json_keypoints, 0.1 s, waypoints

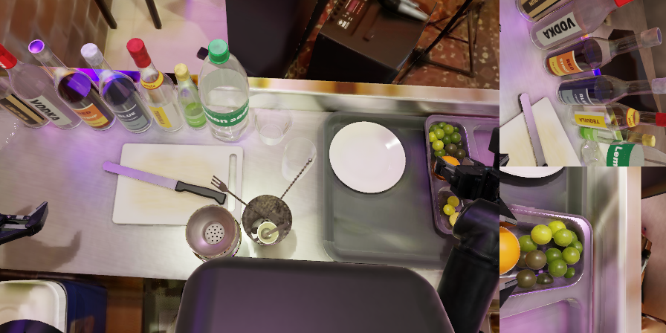R 413 -405 49, 65 1 -76, 3 -100 0, 54. L 260 440 194, 78 -27 -57, -37 -93 -6, 107. Camera 139 32 810, 29 2 -96, 7 -100 0
{"right": {"points": [335.2, -406.3, 140.5, 411.8, -367.8, 48.9, 413.7, -441.4, 49.1]}, "left": {"points": [167.0, 472.8, 262.4, 236.8, 381.5, 190.3, 283.3, 499.0, 197.6]}}

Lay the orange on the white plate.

{"right": {"points": [334.9, -406.6, 140.7, 411.4, -380.9, 49.1, 413.0, -426.3, 48.9]}}
